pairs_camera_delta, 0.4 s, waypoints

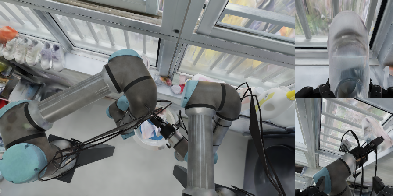R 11 78 889, -67 -67 33, 31 15 94, 88. L -52 -127 1110, 23 -51 83, 96 27 -10, 60. Camera 1097, 0 -27 -96

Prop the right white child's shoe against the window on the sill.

R: position x=+0 y=+0 z=+0 grip=-1 | L: position x=-6 y=+14 z=-21 rotation rx=+0.1 ry=-0.4 rz=+0.1 grip=+28
